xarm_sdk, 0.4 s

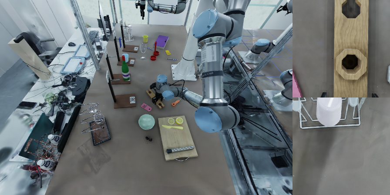R 518 -849 234, 5 -5 -100, 29 -96 6, 88. L 295 438 25, 0 0 -100, -82 -57 0, 72. Camera 403 1107 996, 1 -59 -80, -100 -4 2
right.set_servo_cartesian([518.4, -848.6, 233.7, 176.7, -1.8, 16.9])
right.set_gripper_position(850)
left.set_servo_cartesian([295.4, 437.5, 24.7, 179.9, 0.2, -55.0])
left.set_gripper_position(696)

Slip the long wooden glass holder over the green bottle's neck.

left.set_servo_cartesian([294.8, 436.5, 16.4, 179.9, 0.2, -55.0])
left.set_gripper_position(304)
